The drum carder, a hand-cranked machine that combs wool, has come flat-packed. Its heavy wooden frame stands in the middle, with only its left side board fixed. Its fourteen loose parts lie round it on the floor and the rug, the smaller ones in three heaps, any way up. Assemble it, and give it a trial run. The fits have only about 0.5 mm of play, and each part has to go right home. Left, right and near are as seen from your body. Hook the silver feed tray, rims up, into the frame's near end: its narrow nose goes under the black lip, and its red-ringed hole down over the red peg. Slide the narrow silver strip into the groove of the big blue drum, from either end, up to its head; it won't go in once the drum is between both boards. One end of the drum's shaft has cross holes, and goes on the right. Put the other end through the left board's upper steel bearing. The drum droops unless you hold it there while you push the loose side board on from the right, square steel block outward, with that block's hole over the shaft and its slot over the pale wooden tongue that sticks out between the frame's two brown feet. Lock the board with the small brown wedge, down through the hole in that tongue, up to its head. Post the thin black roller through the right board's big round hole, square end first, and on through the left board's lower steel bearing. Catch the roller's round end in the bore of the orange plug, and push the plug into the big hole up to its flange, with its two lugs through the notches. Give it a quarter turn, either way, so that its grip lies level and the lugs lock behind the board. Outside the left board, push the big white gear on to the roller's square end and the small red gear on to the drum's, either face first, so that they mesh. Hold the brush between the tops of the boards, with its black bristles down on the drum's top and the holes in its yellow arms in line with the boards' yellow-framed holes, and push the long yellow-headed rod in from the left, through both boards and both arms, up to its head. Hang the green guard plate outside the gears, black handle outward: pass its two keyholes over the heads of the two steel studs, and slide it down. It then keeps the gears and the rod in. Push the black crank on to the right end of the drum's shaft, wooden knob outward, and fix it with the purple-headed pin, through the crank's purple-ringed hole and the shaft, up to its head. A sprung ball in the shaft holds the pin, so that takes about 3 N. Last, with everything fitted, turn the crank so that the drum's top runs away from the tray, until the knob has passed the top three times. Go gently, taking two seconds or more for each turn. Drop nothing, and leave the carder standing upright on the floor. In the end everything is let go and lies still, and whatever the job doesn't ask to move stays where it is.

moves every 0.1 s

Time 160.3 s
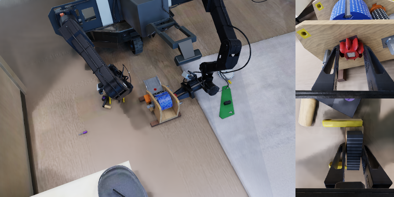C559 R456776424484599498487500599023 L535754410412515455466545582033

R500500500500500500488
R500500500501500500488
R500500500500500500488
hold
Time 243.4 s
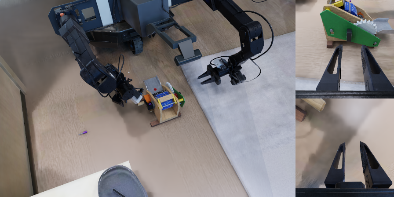C559 R470753397504599489454492412023 L567739426409518462462500592026

R445521474499479513500
R446521470500480511500
R448521468500480510500
R448520467500478508500
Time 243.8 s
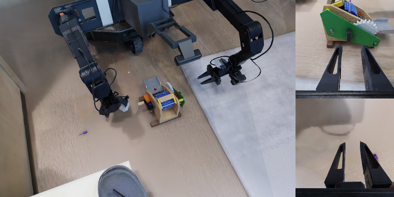C559 R451761386496599489485488402023 L567739426409518462462500592026

R449520470502477506500
R450515473502477504500
R453511476503476501500
R459504482503479501500
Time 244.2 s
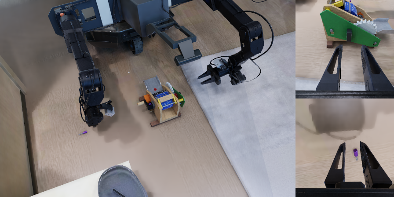C559 R434766376498600491520492402023 L567739426409518462462500592026

R463499486502484502500
R475495491502489501500
R481494493501493501500
R491497497500497500500
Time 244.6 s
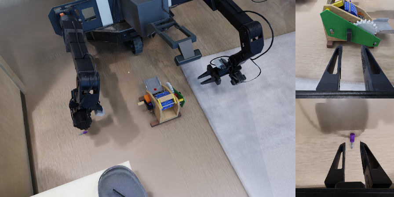C559 R425765373498600492535494406023 L567739426409518462462500592026

R496499498
hold
hold
hold
R498505501503500502500
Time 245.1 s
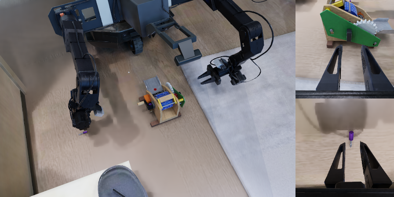C559 R425765373498600493535494406023 L567739426409518462462500592026

R497510500504499504500
R498516497504499505500
R499519497505499505500
R500521497503499503500
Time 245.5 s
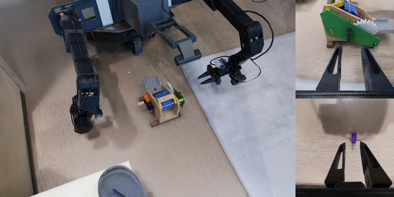C559 R423770372492600498536501407023 L567739426409518462462500592026

R500521497
R499519500
R499516501
R500509500
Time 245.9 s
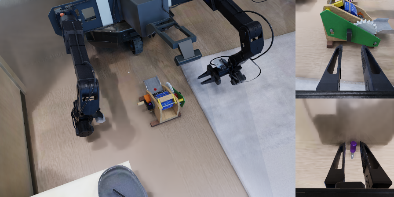C559 R423776371491600498536502407023 L567739426409518462462500592026

R501504500
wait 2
R501502500
R501503501
R500504501
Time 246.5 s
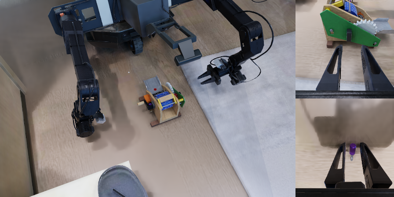C559 R423777371491600498536502407023 L567739426409518462462500592026

R499505501
R499505500
R500500500
hold
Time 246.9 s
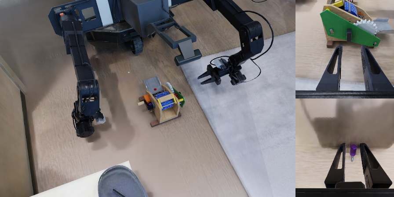C559 R423778371491600499536502407023 L567739426409518462462500592026

R500499500
hold
R500499500500500500477
R500500500500500500476
R500500500500500500489
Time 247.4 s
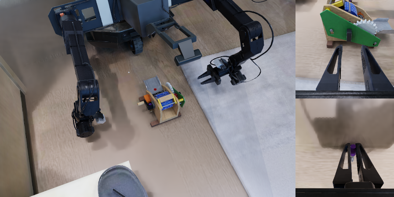C559 R423778371491600499536502407009 L567739426409518462462500592026

R500500500500500500492
R500500500500500500492
R500500500500500500492
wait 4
R500491500
R500483500
R507473500501499496492
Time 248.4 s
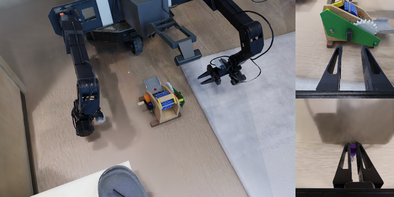C559 R423774372492600499536502407009 L567739426409518462462500592026

R513468501501499494492
R532471505503498486492
R549476508505497478492
R555479512506495475492
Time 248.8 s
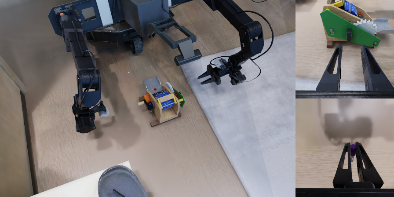C559 R437764374514599504539498408009 L567739426409518462462500592026

R557479514505495474492
R556477518505495474492
R555475520504494474492
R552472523504494473492
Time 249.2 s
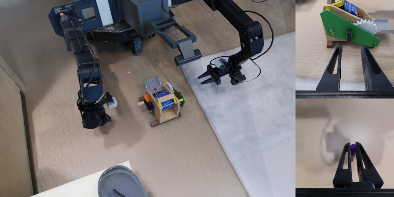C559 R459755381548587513543489411009 L567739426409518462462500592026

R551469524504494473492
R548468527504495474492
R547466528504495473492
R546468530505495473492
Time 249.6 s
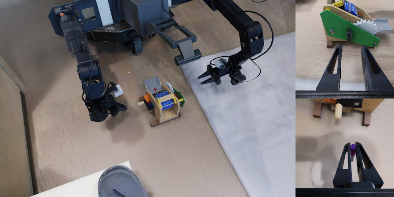C559 R478742390575562521544477413009 L567739426409518462462500592026

R546471530507496473492
R547482526509496475492
R547493523510497477492
R541501515509498482492
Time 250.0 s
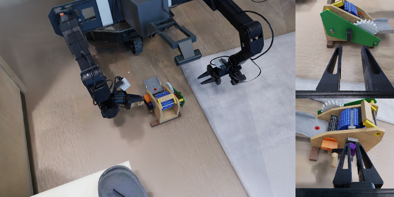C559 R495736399590532530539473412009 L567739426409518462462500592026

R534505512508498486492
R523502507506498490492
R516498506504498492492
R508497503502499495492
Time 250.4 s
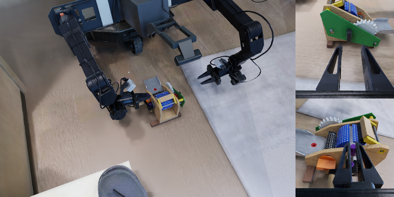C559 R504736402592519534538475411009 L567739426409518462462500592026

R504498501
hold
hold
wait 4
R498505502496499499506
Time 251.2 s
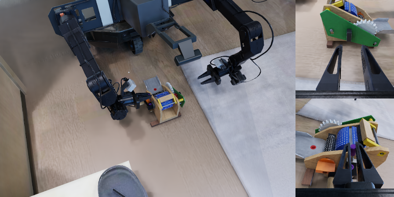C559 R504736403592517534538474411009 L567739426409518462462500592026

R496510503491499497500
R496511501494499498500
R498510499
R499505498
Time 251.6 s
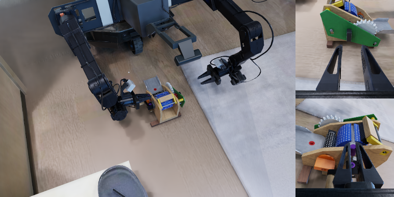C559 R504739403593516534538468413009 L567739426409518462462500592026

R499502499
R498502500
R498501499
R498501499
hold
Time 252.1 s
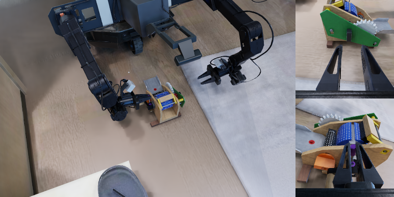C559 R504739403592517534538468413009 L567739426409518462462500592026

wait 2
R500501499
R500503499
R501504499
R500504499
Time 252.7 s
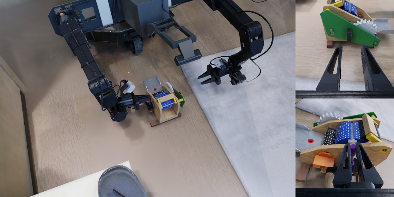C559 R504740402592517534538467413009 L567739426409518462462500592026

R500504500
R500504499
R500504500
R500504500
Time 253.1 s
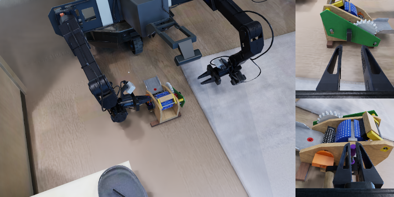C559 R504741402592517534538467413009 L567739426409518462462500592026

R500504500
R500504499
R501505499
R501504500
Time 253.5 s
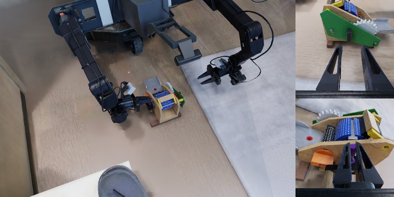C559 R504742402592517534538467413009 L567739426409518462462500592026

R500504500
R500504499
R500505499
R500505499
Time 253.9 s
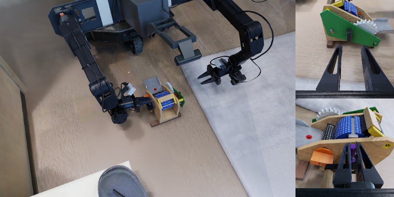C559 R504743401592517534538467413009 L567739426409518462462500592026

R500505499
R500504499
R500504499
R500505499
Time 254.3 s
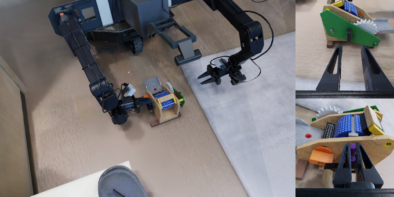C559 R504744401592516534538467413009 L567739426409518462462500592026

R500505499
R500506499
R500505499
R500505499
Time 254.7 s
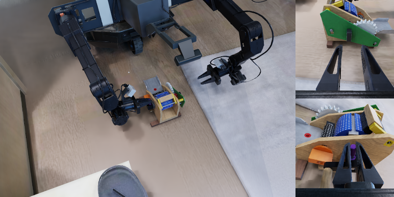C559 R505745401593515535538467414009 L567739426409518462462500592026

R500505499
R500506499
R500506499
R500505499
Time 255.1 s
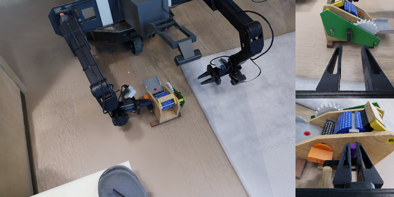C559 R505747401592516535538467414009 L567739426409518462462500592026

R500505499
R500504499
R500503499
hold
